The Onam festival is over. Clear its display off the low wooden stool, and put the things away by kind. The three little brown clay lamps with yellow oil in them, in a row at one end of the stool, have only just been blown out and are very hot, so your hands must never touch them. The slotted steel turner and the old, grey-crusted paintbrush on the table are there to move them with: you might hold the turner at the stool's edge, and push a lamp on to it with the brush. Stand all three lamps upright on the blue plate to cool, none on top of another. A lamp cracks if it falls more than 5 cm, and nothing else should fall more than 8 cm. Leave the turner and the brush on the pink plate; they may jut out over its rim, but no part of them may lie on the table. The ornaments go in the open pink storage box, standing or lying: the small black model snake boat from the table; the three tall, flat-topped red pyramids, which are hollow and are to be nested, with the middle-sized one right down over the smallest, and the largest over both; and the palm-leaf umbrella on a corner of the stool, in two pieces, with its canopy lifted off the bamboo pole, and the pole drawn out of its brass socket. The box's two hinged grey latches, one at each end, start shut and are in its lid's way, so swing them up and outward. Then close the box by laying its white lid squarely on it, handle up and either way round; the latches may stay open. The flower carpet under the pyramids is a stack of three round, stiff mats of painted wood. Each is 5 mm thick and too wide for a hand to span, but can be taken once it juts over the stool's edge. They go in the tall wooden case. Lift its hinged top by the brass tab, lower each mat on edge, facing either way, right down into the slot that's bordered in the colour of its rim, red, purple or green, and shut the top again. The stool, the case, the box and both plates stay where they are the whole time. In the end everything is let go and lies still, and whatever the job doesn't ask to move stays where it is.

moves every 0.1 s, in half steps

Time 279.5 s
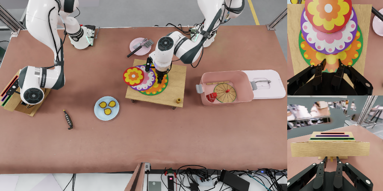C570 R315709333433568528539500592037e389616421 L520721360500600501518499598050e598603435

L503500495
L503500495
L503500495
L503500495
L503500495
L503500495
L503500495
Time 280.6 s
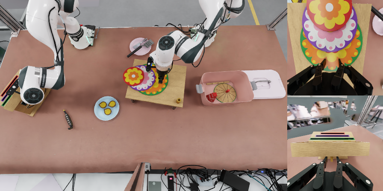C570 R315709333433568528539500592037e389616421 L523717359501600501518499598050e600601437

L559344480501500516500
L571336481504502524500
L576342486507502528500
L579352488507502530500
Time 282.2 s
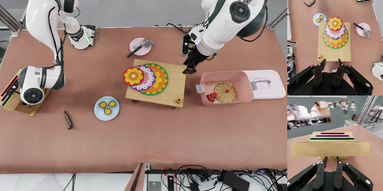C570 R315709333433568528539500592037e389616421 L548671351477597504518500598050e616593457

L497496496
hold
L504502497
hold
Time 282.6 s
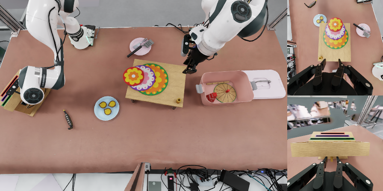C570 R315709333433568528539500592037e389616421 L548670351476597504518500598050e616593457

hold
hold
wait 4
L492528503499500493500
L485558508497500488500
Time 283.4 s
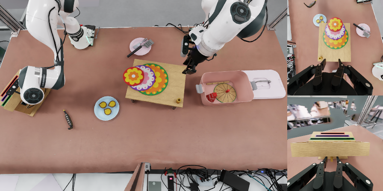C570 R315709333433568528539500592037e389616421 L548671351477597505518499598050e616593456

L480584510497500483500
L484578506495498482500
L488584503493498479500
L490586502489498477500
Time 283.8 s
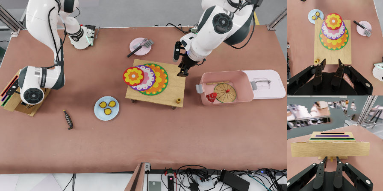C570 R315709333433568528539500592037e389616421 L543682353482598507519497598050e613594452

L489592504488498474500
L494574504488498479500
L491576505488498479500
L492580503488498479500
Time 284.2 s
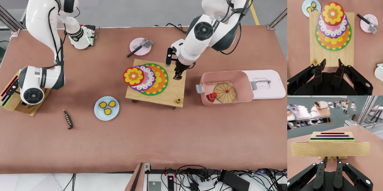C570 R315709333433568528539500592037e389616421 L541693354490599505519497598050e611595449

L489588504487498476500
L492572503489500481500
L493576501490500484500
L499572497490500488500
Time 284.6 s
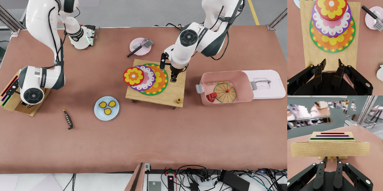C570 R315709333433568528539500592037e389616421 L538706355499600504518496598050e607597444

L503570495490500488500
L504564497491500491500
L503552499491500491500
L504542497490502493500
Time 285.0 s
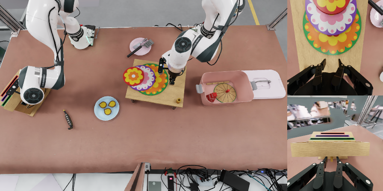C570 R315709333433568528539500592037e389616421 L538714355501600504518496598050e605599440

L504532497489502495500
L504526497489502495500
L505522498491500496500
L505518498491500496500
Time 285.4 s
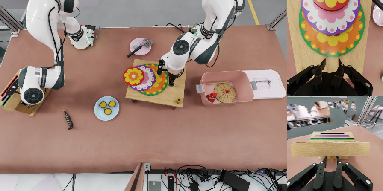C570 R315709333433568528539500592037e389616421 L538719355502600504518496598050e604600438

L505518498491500496500
L505520498490502497500
L507520499490502497500
L507514499491502496500
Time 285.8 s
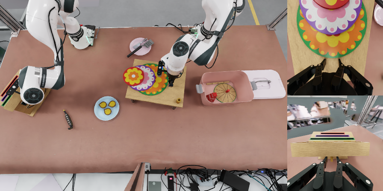C570 R315709333433568528539500592037e389616421 L538722355502600504518496598050e603600437

L508508497491502496500
L508504497491502496500
L506502496491500496500
L506502496491500496500
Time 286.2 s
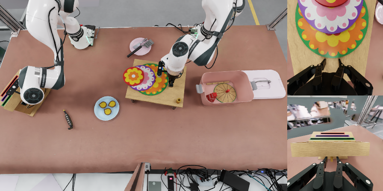C570 R315709333433568528539500592037e389616421 L538722355502600503518497598050e603600437

L504502500492500498500
L503500504
L505500504
L506500505
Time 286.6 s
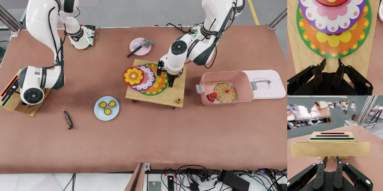C570 R315709333433568528539500592037e389616421 L538722354503600499518500598050e603600437

L508500506
L508500506
L506500505
L506500505
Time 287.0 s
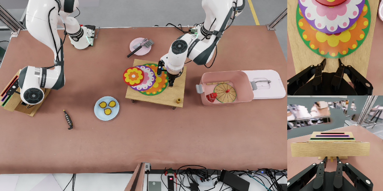C570 R315709333433568528539500592037e389616421 L538722355503600499518500598050e604600438

L505500503
L504500502
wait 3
L500500500
L497504501
L493506501
L490508502
L482508505
L475508506
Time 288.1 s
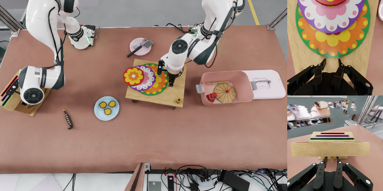C570 R315709333433568528539500592037e389616421 L538722355503600499518500598050e604600438

L463510507
L454512509
L446514507
L440512504
